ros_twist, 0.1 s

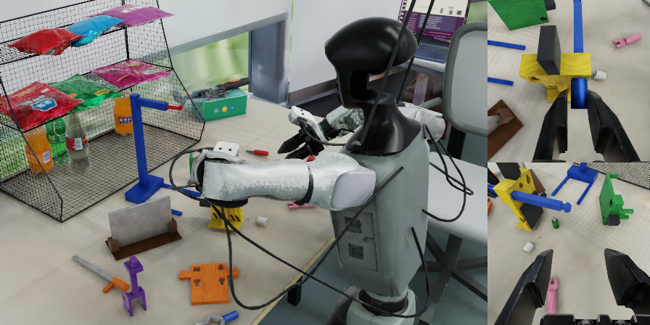R 259 -149 112, 66 48 -57, 58 -82 -1, 56. L 280 44 105, 19 -67 -72, -96 -29 1, 17. Camera -261 819 710, 48 -73 -49, -84 -55 0

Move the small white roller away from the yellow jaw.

right_twist: {linear: {x: -0.007, y: 0.045, z: -0.045}, angular: {x: 0.00, y: 0.03, z: 0.74}}
right_gripper: {position: 0.056}
left_twist: {linear: {x: -0.049, y: 0.103, z: -0.001}, angular: {x: -0.01, y: 0.03, z: -0.11}}
left_gripper: {position: 0.000}
